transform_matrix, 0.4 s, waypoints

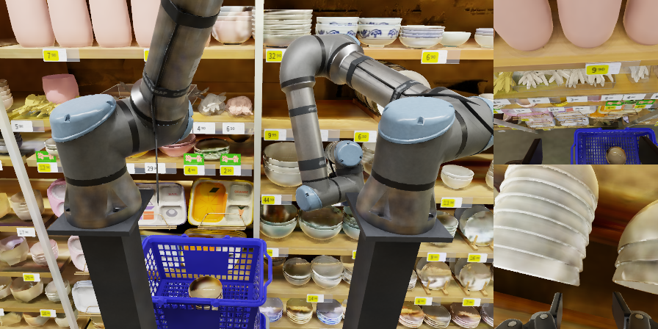R 569 -296 -96, 92 -4 -38, -5 97 -23, 49. L 371 363 440, 49 2 -87, -2 -100 -3, 87. Camera -575 -18 399, 90 3 -44, 3 -100 0
right matrix: -0.379 -0.054 0.924 0.569 -0.229 0.973 -0.037 -0.296 -0.897 -0.226 -0.381 -0.096; gripper: 0.049
left matrix: 0.874 -0.016 0.486 0.371 -0.031 -0.999 0.023 0.363 0.485 -0.035 -0.874 0.440; gripper: 0.087

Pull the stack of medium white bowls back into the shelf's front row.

right matrix: -0.380 -0.055 0.923 0.527 -0.231 0.972 -0.037 -0.294 -0.896 -0.227 -0.382 -0.080; gripper: 0.050
left gripper: 0.088
